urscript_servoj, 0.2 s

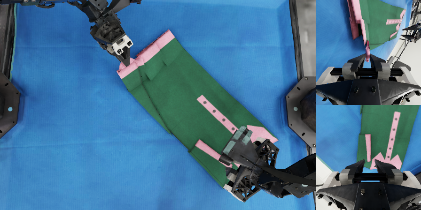R joints 42 0 43 -25 46 96, -143 -206 58, 19 25 -95, 80 -60 0, 35. L joints 37 16 24 -51 57 27, 127 81 80, -47 -45 -76, -57 -49 65, 12. Camera -156 13 792, 22 -3 -98, 1 -100 3
servoj([0.7244, -0.0007, 0.7585, -0.4430, 0.7964, 1.6778]) # right
rq_move(125) # right
servoj([0.6543, 0.2856, 0.4167, -0.8906, 0.9955, 0.4785]) # left
rq_move(210) # left

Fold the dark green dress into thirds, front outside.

rq_move(127) # right
servoj([0.6581, 0.2864, 0.4209, -0.8919, 0.9963, 0.4721]) # left
rq_move(255) # left
